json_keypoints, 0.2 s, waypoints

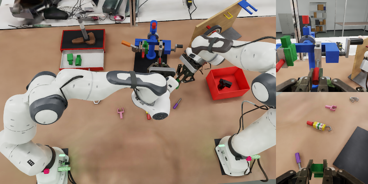R 394 -242 143, -33 57 -75, 87 50 0, 25. L 435 -123 313, 96 -13 -26, -14 -99 0, 14. Camera -164 24 1267, 41 -2 -91, -6 -100 -1
{"right": {"points": [433.5, -310.7, 233.7, 374.9, -253.7, 143.0, 413.6, -231.3, 143.1]}, "left": {"points": [320.8, -106.8, 344.8, 433.2, -139.4, 313.2, 437.8, -105.7, 313.3]}}

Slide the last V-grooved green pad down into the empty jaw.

{"right": {"points": [412.2, -323.5, 262.3, 367.6, -259.6, 170.5, 385.4, -250.5, 170.3]}, "left": {"points": [320.9, -107.0, 344.8, 434.3, -132.6, 313.2, 437.0, -112.8, 313.2]}}
